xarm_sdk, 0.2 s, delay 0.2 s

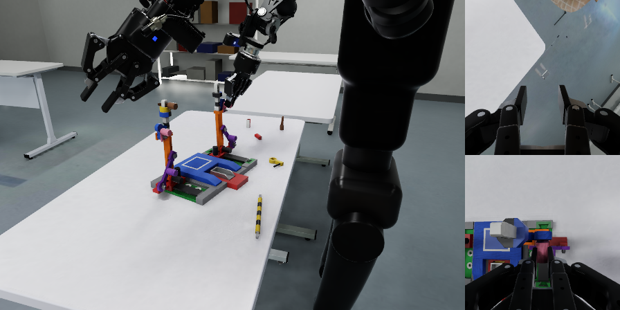R 428 -67 193, 39 7 -92, -18 -97 -15, 15. L 452 472 327, 53 39 -75, 39 67 63, 38. Camera 28 912 470, 34 -85 -40, -93 -37 0
right.set_servo_cartesian([428.2, -66.8, 192.9, -170.9, -21.5, -13.6])
right.set_gripper_position(148)
left.set_servo_cartesian([452.4, 472.3, 326.8, 140.1, 11.8, 140.1])
left.set_gripper_position(365)

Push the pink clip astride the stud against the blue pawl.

right.set_servo_cartesian([427.8, -66.6, 193.7, -172.3, -21.2, -13.0])
right.set_gripper_position(0)
left.set_servo_cartesian([452.4, 472.4, 326.8, 140.1, 11.8, 140.1])
left.set_gripper_position(367)
